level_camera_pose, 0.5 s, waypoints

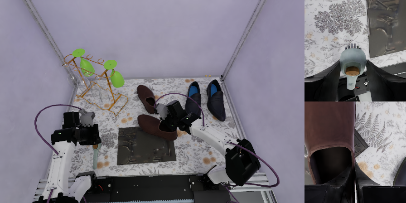R 87 843 420, -41 80 44, 56 -17 81, 3. L -299 817 313, 22 87 43, 97 -21 -6, 43. Camera 973, 0 83 56, 100 0 0
R522711355459580544556483581003 L425704328522587543597479494043

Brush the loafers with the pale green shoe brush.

R506715340439576521513483598000 L425704328522587543597479494000
